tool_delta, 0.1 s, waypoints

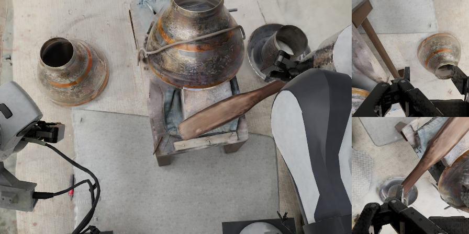R 212 558 188, -9 98 16, -90 -15 40, 81. L -266 600 122, 2 96 27, -99 -2 13, 61. Camera 1096, 0 97 23, 100 0 0

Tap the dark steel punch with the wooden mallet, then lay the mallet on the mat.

R505508509500508511499 L505481514501504505492
